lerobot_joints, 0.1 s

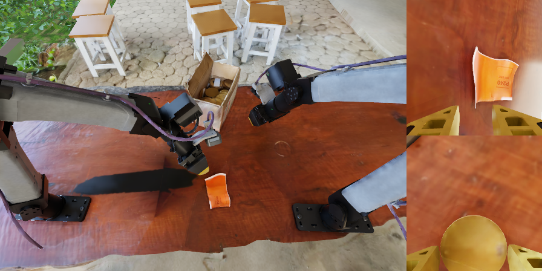R joints 25 94 53 -24 -2 -4, 329 -241 46, 37 21 -90, 49 -87 1, 50. L joints -63 113 74 -24 33 -9, 119 -41 61, -32 -59 -74, -79 -27 55, 22. Camera -91 -58 552, 55 4 -84, 4 -100 -2
{"right_j1.pos": 25.0, "right_j2.pos": 94.3, "right_j3.pos": 53.3, "right_j4.pos": -23.8, "right_j5.pos": -1.6, "right_j6.pos": -4.1, "right_grip.pos": 54, "left_j1.pos": -63.3, "left_j2.pos": 113.0, "left_j3.pos": 74.1, "left_j4.pos": -23.7, "left_j5.pos": 33.5, "left_j6.pos": -9.1, "left_grip.pos": 23}

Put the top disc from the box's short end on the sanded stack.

{"right_j1.pos": 19.2, "right_j2.pos": 92.9, "right_j3.pos": 57.1, "right_j4.pos": -29.5, "right_j5.pos": -3.6, "right_j6.pos": -7.9, "right_grip.pos": 49, "left_j1.pos": -63.3, "left_j2.pos": 113.0, "left_j3.pos": 74.1, "left_j4.pos": -23.7, "left_j5.pos": 33.5, "left_j6.pos": -9.1, "left_grip.pos": 24}
